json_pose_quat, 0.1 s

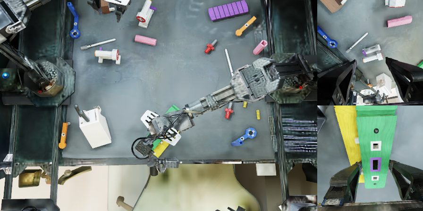R -188 18 27, 6 -5 -100, 65 76 0, 54. L 192 204 184, -16 7 -99, -41 -91 0, 62. Camera -291 28 1039, 18 1 -98, -1 -100 -1
{"right": {"position": [-0.188, 0.018, 0.027], "rotation": [0.037, 0.345, 0.938, -0.015], "gripper": 0.054}, "left": {"position": [0.192, 0.204, 0.184], "rotation": [0.019, -0.974, 0.208, 0.084], "gripper": 0.062}}

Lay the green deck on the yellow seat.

{"right": {"position": [-0.194, 0.017, 0.036], "rotation": [0.029, 0.343, 0.939, -0.009], "gripper": 0.012}, "left": {"rotation": [0.019, -0.974, 0.208, 0.085]}}
